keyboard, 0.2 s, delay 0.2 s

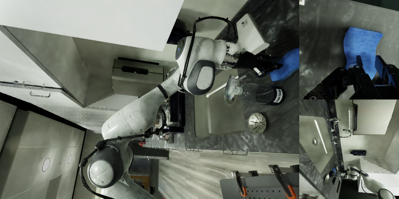R -226 482 405, 3 100 1, -14 1 -99, 29. Camera 555, -77 14 62, 18 98 0

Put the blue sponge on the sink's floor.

> x1
